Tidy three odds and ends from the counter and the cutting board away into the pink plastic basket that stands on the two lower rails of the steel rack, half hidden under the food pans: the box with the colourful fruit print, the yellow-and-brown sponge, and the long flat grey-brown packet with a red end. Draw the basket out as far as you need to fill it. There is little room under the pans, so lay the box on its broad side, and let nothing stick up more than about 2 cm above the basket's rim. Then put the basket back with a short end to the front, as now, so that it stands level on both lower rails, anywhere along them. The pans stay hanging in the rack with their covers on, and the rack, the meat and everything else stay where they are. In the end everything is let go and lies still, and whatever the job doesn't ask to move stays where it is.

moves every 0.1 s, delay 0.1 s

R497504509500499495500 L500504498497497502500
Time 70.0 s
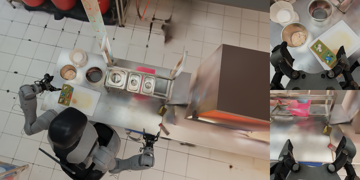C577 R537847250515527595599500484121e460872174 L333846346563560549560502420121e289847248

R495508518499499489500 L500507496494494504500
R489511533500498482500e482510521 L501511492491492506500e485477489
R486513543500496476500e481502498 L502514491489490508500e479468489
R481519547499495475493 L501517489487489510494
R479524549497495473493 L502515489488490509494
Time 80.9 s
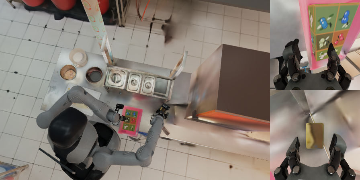C577 R570892292533579551583501444085e518798202 L475887273530595505594471480073e397784307

L499505499
L499502499
L499502499
L499502499
L499502499
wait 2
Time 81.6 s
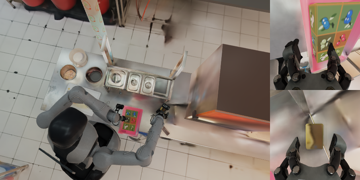C577 R570892292534579551583501444085e518798202 L474888273530595505594472480073e396783307

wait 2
R499507500 L499490500
R499514499 L498479500
R498516498 L489465505
R499514498 L480457509
R500511499 L464466515
R500510499 L452477519
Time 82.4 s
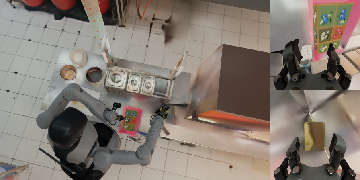C577 R570898292534579551583501444085e518801204 L466873276530595504594471481073e387774311

R500506500 L445485520e455470517
R499502500 L445486521e452471513
R500500500500501500460 L449487521
R500501500500501500460 L455488519
R500501500500500500460e499496505 L468491513
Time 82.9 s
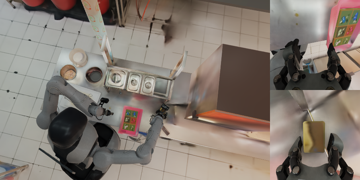C577 R570900292534579551583501444054e518801205 L439867285530595504594472481073e366763319

R500501499499500500460e499495505 L478494508
R500500499499500500460 L490497504
R500500500500500500460 L497499502
R500500500500500500460
hold
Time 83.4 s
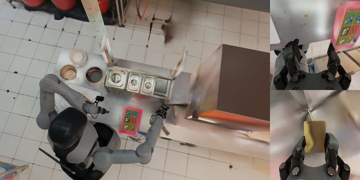C577 R570900292534579551583501444051e518801206 L434866286530595504594472481073e358761320

hold
hold
hold
hold
R497489496
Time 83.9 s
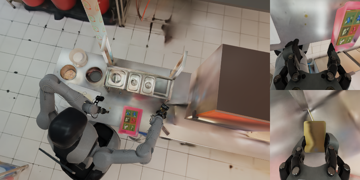C577 R570900292534580550583501444051e517799203 L434865287530595505594472480073e358761320

R493479491
R482466483501495500490
R471459478500491500490
R459461477501485501490
R451465478501480501490
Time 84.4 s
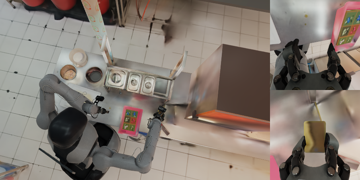C577 R557885283526581553590499457051e515799186 L434865287530595505594472480073e358761320

R446471479501479501490
R444471485503478501490
R440474494504477502490
R437476504506478503490e478555479
R438482506504477501490
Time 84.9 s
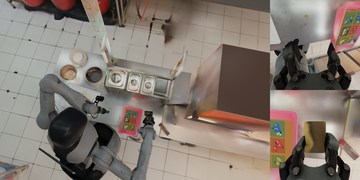C577 R527874274500581558600500500051e507818163 L434865287530595505594472480073e358761320

R437492506502477501490
R440495507502478501490
R444497508501479501490
R460498506500485500490
R475499504500490499490
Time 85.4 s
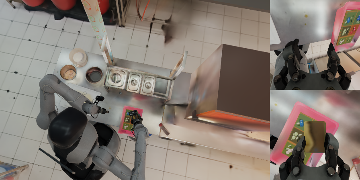C577 R499871278477579556593501536051e507818162 L434865287530595505594472480073e358761320

R488499502500495499490
R497500500
hold
hold
hold
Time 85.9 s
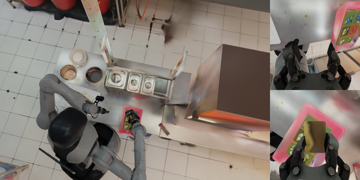C577 R496871278476580555592500540051e509811165 L434865287530595505594472480073e358761320

hold
R499507501
R498516502
R497525501
R497528500498499500490
R498524497
R500519496
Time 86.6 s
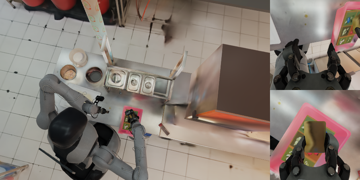C577 R494880280475579556592501540051e511803169 L434865287530595505594472480073e358761320

R500510498499500500522
R501505499500500500522
R501502500500500500518
hold
hold
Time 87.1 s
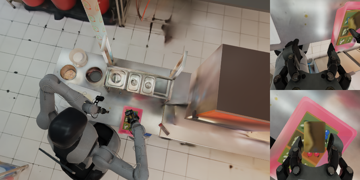C577 R494882280475579555591501540072e512801171 L434865287530595505594472480073e358761320

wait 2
R502489499
R503478499
R519472496498498498500
R536474490495496496500
R553487487493496495500
